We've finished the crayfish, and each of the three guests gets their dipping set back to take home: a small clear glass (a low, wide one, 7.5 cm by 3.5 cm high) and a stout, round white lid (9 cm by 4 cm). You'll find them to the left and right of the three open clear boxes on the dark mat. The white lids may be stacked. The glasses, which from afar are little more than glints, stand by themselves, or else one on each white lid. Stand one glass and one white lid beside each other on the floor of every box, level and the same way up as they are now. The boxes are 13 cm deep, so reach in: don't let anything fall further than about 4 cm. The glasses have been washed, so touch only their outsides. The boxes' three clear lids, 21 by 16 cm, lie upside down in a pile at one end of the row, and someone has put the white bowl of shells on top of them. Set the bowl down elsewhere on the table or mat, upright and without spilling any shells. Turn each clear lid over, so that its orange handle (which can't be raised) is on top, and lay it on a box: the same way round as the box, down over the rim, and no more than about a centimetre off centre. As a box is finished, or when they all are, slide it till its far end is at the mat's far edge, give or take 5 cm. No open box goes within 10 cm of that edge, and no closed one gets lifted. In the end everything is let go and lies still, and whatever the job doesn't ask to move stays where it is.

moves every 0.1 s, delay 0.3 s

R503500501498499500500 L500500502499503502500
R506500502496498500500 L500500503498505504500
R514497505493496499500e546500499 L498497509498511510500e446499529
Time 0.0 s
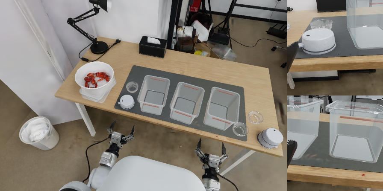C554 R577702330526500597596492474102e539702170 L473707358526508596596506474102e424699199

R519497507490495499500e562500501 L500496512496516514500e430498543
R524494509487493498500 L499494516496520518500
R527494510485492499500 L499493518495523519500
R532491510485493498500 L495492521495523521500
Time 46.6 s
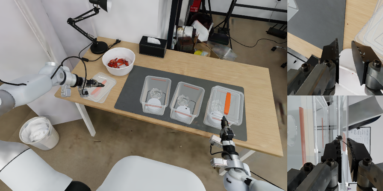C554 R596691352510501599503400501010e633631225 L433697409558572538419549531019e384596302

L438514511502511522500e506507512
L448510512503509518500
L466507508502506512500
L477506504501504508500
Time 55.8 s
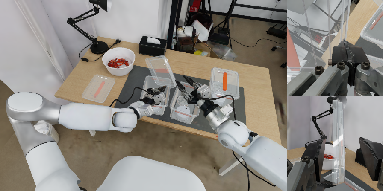C554 R532638372445492583584493554041e632627242 L527670389561517578544574450002e394625324

R498501504
R496502507499501501500
R491503514499501502500
R487504520499502503500
R485504524499502502500
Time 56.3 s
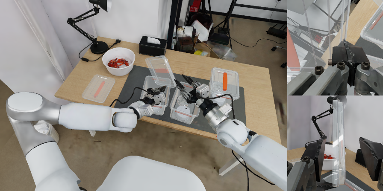C554 R531639373446492584584493554041e631627245 L527670389561517578544574450002e394625324

R484503524499501501500
R488501521
R491500516
R495500510500500501460
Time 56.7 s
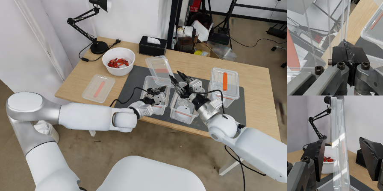C554 R526640381448492585585497552041e629626254 L527670389561517578544574450002e394625324

R497500506500500501460
R499501503499500500472
R499500501500500500491
R499499500500500500491
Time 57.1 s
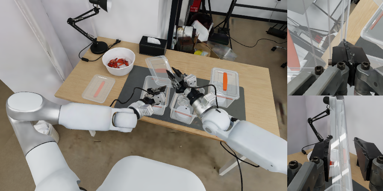C554 R523640387448492585585497552020e626626261 L527670389561517578544574450002e394625324

R499499500500500500491
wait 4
L495500496500500500518
L490501492500500500518
R502504496502501495491 L479506483500500500515
R504507493505501491491 L470511476500500500505
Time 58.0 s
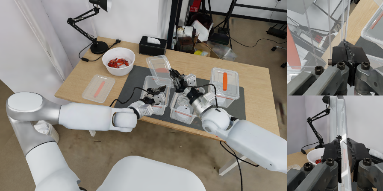C554 R523640387448492585585498552010e626626262 L526670389561517578544574450004e393626324

R510517486509502481491 L459517476500503505500
R515525482512503473491 L454519479501507510500
R518533477515504467491 L445519495503510516500
R519538474517505463491 L442519507504513521500
